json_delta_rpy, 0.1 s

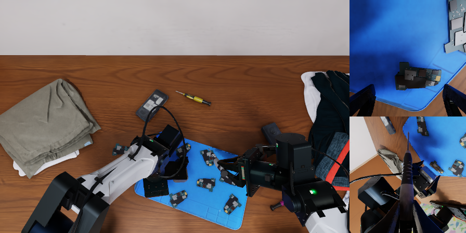R 235 -85 189, 36 77 -53, -69 -17 -70, 15. L 235 95 35, 0 1 -100, -99 -14 0, 76. Camera 23 35 837, 48 1 -88, 1 -100 0

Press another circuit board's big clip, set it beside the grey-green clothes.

{"right": {"grip": 0.00}, "left": {"position": {"x": -0.5, "y": 0.0, "z": -3.3}, "rotation": {"roll": 0.0, "pitch": -0.1, "yaw": -0.2}, "grip": 0.80}}
